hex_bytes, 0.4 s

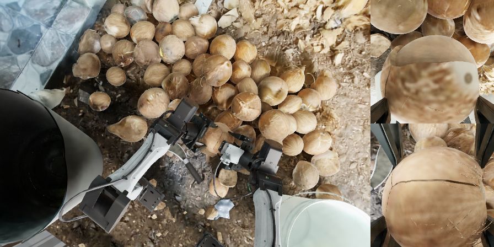R 147 852 57, -55 65 53, 43 -33 84, 88. L 85 842 90, 71 70 -8, 46 -38 81, 81. Camera 1099, 0 99 16, 100 0 0

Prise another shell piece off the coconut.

7FB81E7FB7E97EA7F554E8098028007FF80C7FD983
